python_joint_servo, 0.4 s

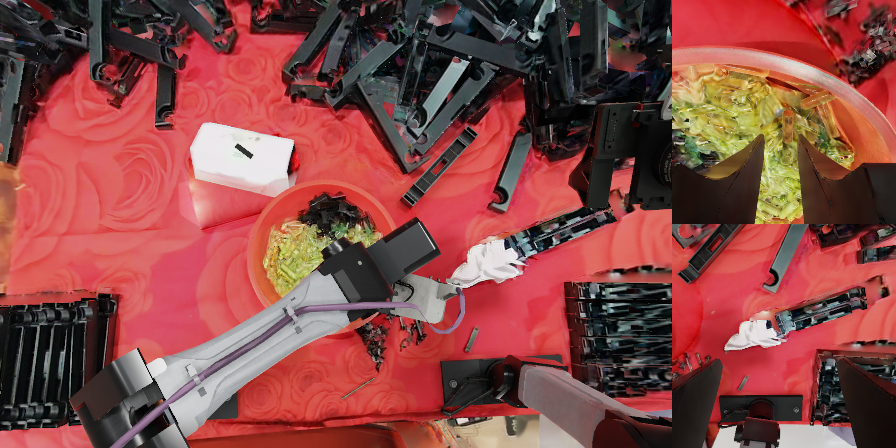R joints -11 84 111 -87 -4 -10, 274 -323 317, 51 -2 -86, 1 -100 3, 87. L joints -61 107 82 -55 8 44, 177 -35 69, -4 -21 -98, -96 27 -2, 24. Camera 148 1 784, 18 -1 -98, -5 -100 0
right.servo_j([-0.185, 1.470, 1.946, -1.516, -0.075, -0.176])
right.gripper.move(0.087)
left.servo_j([-1.060, 1.874, 1.427, -0.956, 0.140, 0.773])
left.gripper.move(0.024)

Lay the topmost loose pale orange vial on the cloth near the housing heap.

left.servo_j([-1.059, 1.895, 1.379, -0.916, 0.137, 0.756])
